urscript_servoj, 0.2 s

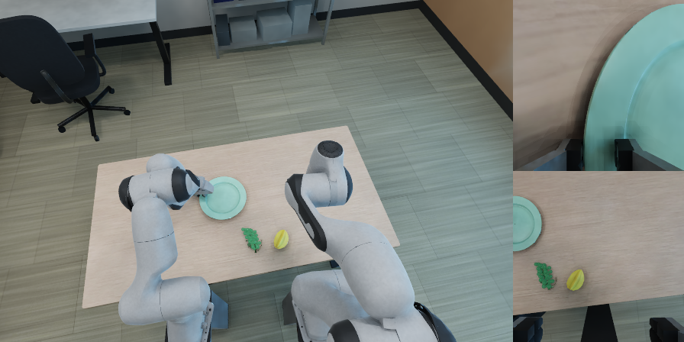R joints 1 -39 1 -158 0 120 46, 332 -239 445, 1 0 -100, 1 -100 0, 78. L joints 7 55 -4 -108 -40 153 96, 547 252 20, -6 -35 -93, -16 -92 36, 22. Camera -92 -20 1358, 50 -2 -87, -5 -100 -1
servoj([0.0197, -0.6779, 0.0131, -2.7605, 0.0047, 2.0941, 0.8019]) # right
rq_move(1) # right
servoj([0.1165, 0.9660, -0.0721, -1.8883, -0.6915, 2.6654, 1.6727]) # left
rq_move(183) # left

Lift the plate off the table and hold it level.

rq_move(0) # right
servoj([0.1639, 0.9831, -0.0987, -1.8628, -0.6999, 2.6170, 1.7056]) # left
rq_move(255) # left
